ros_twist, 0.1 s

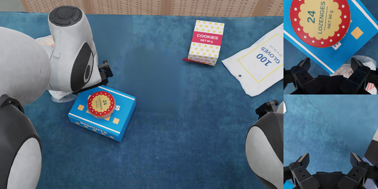R 371 -254 213, -1 0 -100, -94 -34 1, 85. L 576 199 47, 0 0 -100, -41 91 0, 85. Camera 164 16 870, 43 3 -90, 6 -100 0

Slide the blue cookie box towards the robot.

right_twist: {linear: {x: 0.000, y: 0.000, z: 0.000}, angular: {x: 0.00, y: 0.00, z: 0.00}}
right_gripper: {position: 0.085}
left_twist: {linear: {x: -0.048, y: -0.028, z: -0.024}, angular: {x: 0.00, y: 0.00, z: 0.00}}
left_gripper: {position: 0.085}
